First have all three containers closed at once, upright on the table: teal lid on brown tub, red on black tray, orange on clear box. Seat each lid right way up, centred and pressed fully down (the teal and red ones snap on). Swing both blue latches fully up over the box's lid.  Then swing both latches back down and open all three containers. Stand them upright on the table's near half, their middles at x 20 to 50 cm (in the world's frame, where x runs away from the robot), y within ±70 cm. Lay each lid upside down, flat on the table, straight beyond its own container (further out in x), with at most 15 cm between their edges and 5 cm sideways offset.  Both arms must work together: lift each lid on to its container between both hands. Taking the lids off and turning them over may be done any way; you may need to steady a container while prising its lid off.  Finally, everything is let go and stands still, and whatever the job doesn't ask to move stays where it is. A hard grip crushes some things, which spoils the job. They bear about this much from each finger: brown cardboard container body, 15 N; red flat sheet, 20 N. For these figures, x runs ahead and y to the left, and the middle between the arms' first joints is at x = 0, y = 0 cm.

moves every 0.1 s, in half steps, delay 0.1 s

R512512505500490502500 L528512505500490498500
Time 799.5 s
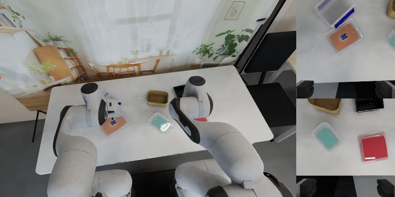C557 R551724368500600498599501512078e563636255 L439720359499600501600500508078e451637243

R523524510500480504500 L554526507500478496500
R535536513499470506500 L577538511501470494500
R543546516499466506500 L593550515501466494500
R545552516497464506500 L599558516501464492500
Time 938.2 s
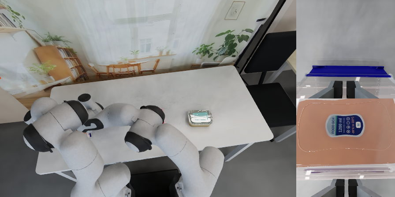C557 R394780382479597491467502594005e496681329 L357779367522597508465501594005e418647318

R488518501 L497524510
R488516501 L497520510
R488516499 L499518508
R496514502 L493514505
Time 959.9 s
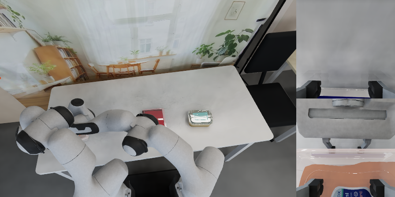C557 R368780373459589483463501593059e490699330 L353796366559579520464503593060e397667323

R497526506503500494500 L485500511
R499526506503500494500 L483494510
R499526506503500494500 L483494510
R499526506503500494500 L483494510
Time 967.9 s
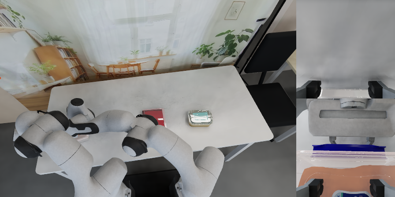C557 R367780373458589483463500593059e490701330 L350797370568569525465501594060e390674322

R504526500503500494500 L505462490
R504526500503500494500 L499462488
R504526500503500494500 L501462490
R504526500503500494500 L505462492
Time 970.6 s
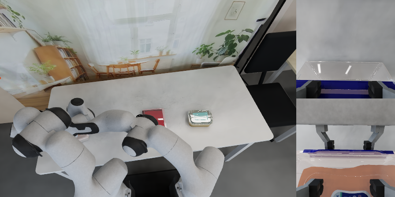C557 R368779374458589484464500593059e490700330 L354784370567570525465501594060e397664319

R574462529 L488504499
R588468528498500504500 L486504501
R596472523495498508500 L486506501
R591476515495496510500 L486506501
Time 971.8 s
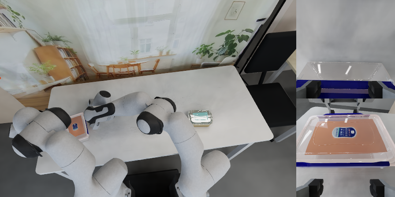C557 R396780387447583480466501594059e509681345 L353784369567571524465501594060e397664319

R505514494496498520500 L486510501
R500510496496498516500 L490508501
R498510498497498514500 L494506501
R498508500497500514500 L496504502
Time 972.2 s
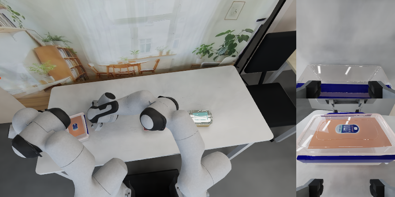C557 R398783386442578477465501594059e513683348 L351785369566571524464501593060e396665319

R498508502498500516500 L498502502
R498510502498500516500 L498502502
R500512502496500516500
R500506502497498514500
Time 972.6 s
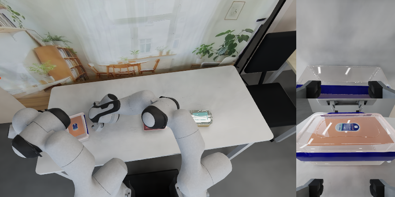C557 R398785386437574476465501594059e514686351 L351785369567571524465501593060e395665319

R498500502499498510500
R496494504501500508500
R494490501501500506500
R494490501501500506500
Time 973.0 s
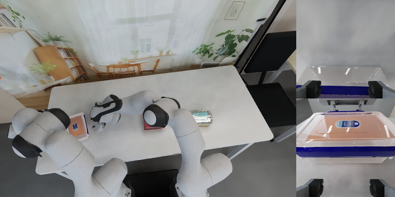C557 R399787386436572475465501594059e516688353 L351785369567571524464501593060e395665319

R494490501
R496492502
R500496502
hold
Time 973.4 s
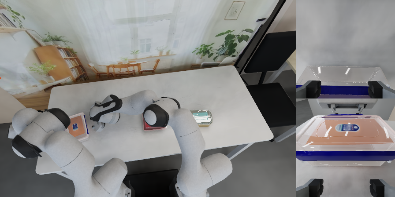C557 R398786386434571475465500594059e516688353 L351785369567570525465501593060e395666319

hold
hold
hold
hold
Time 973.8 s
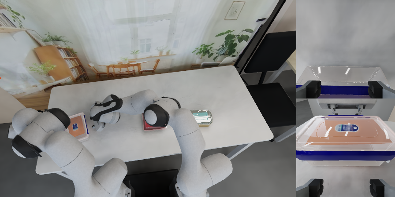C557 R398786386434571475465500594059e516688353 L351785369567570525465501593060e395666319

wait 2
R494500497 L500498500
R488498497 L502498502
R482498494 L504498502
R476498494500498500500 L506496503
R472498495 L508496503
R468498497 L508496503
R468498499 L514494503
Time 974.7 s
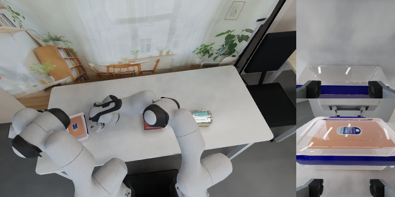C557 R396785385433570475464500593059e515688353 L351785369567570524465501594060e395666319

R468500499 L518494506
R468502499 L524494506
R470502499 L526494506
R474504502 L524492504
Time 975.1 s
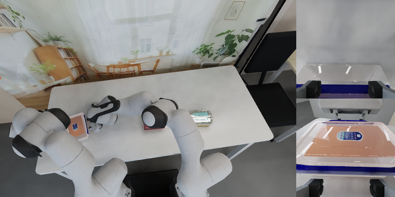C557 R393785383433569475464499593059e514689352 L352785370567570524466500594060e395666320

R476502504 L526492502
R476502504 L528490503500494504500
R478504504499500494500 L526490502500494504500
R480504502499500494500 L526490502500494504500
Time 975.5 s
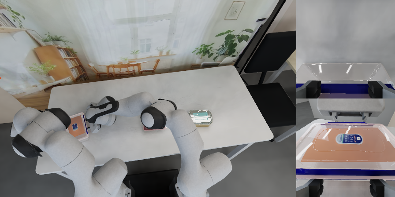C557 R391785383432569475464499593059e512690351 L353785371568570524466500594060e395665320

R482504502499500494500 L526490502
R484504500 L528490503
R484504500 L528490503
R486504501 L528490503
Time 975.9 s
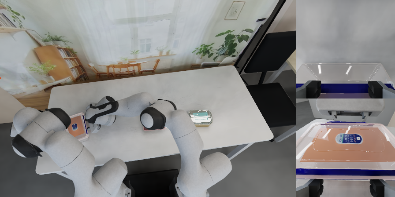C557 R391785383433570475464499593059e512690351 L353785371567571524466500594060e396665320

R486502501 L528490503
R486502499 L530492501
R486502499 L530496501
R486502499 L530498501
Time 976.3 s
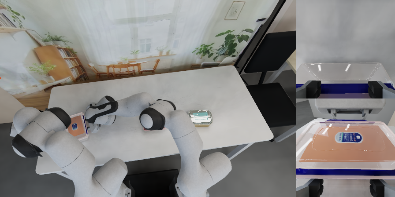C557 R390785383433570475464499593059e511691351 L353784371566571525466499594060e396664319

R486500499 L528498501
R486500499 L530498501
R494500501 L520496498
R504500504 L513496495
R511498507 L505494490
R519498510 L497494488
R527494513 L487490485
R535490515 L480488482
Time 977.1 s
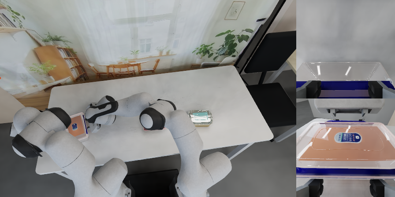C557 R391785384433570475464499593059e512690351 L353784371565571525465499594060e396664319

R531474509499498494500 L479470484498498500500
R526456502501498492500 L483456488496498504500
R519438494501496488500 L493442491495498506500
R515428489501496486500 L501434494493498507500
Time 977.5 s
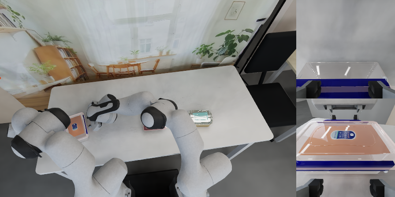C557 R393783387433570476466499594059e513689351 L350782370565572526465498594060e396663318

R517442488501496486500 L507448491492498503500
R519464490501498486500 L511466487492498501500
R523484492501498488500 L511482485492498499500
R523496494501498488500 L509494485492496499500
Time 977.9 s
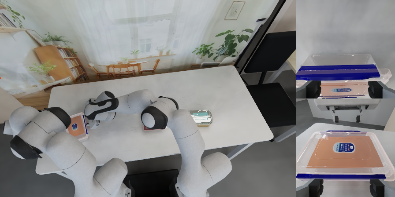C557 R392775386434571476465499594059e513684350 L349775371563574526465497594060e399659317

R523498494501498490500 L509498485492496499500
R520496496501498490500 L507498487492496499500
R516492496501498492500 L507496489494498499500
R510490497501500494500 L505494494
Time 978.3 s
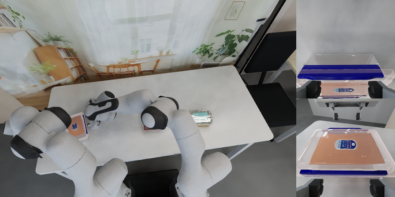C557 R394776386436573476464499593059e513683349 L350775369563574525464499593060e400658317

R506492497 L502494498
R502498498 L500496500
hold
R498504500
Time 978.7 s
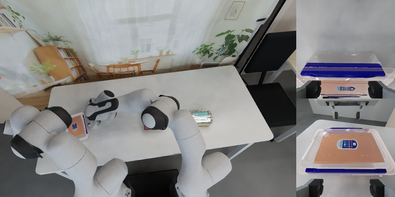C557 R395774385438575476464500593059e514680348 L351774369562574524464500593060e401657316

R498504502
R496502502
R496502502
R496502502
R496502502
R496502502
R496502502
R496502502
R496502502
R496502502
R496502502
R496502502
R496502502
R496502502
hold
